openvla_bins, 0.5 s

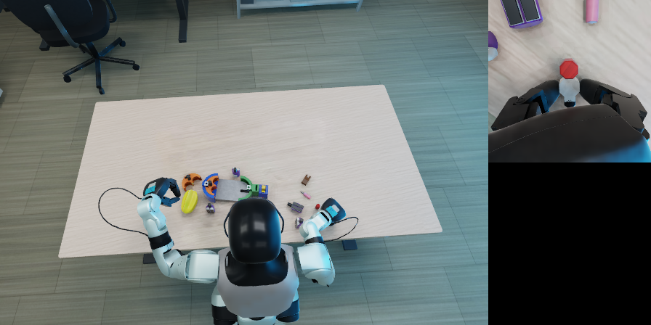R 313 199 1115, -6 33 94, 65 -71 29, 21, tips -11 68 125, -10 96 123, -47 42 56. L -240 124 996, 52 42 75, 3 -88 47, 0, tips 8 76 123, 7 82 124, 46 40 54. Camera 1105, -2 -47 -88

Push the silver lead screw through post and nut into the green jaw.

128 131 134 129 129 126 0 128 128 128 128 128 128 128 128 128 128 128 128 128 128 128 0 128 128 128 128 128 128 128 128 128
